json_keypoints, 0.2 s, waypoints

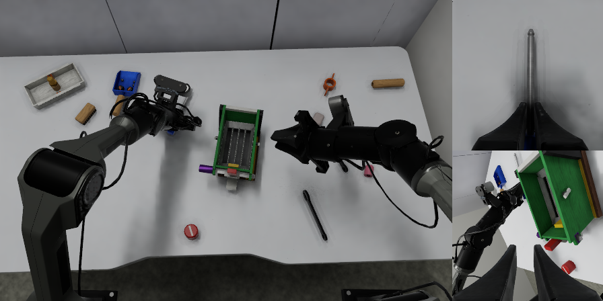R 316 -103 201, 37 74 -56, -40 -41 -82, 17. L 468 133 18, 46 -19 -87, -37 -93 0, 8. Camera 9 2 853, 40 0 -92, -1 -100 -1
{"right": {"points": [271.3, -192.4, 268.2, 323.1, -95.8, 216.1, 308.3, -110.8, 186.2]}, "left": {"points": [412.7, 155.1, 122.0, 462.8, 120.0, 17.8, 472.9, 145.6, 17.7]}}

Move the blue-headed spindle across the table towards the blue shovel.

{"right": {"points": [271.5, -192.4, 268.2, 323.4, -95.6, 216.4, 308.3, -110.9, 186.1]}, "left": {"points": [411.8, 155.6, 118.9, 463.3, 124.6, 14.6, 470.6, 143.2, 14.5]}}
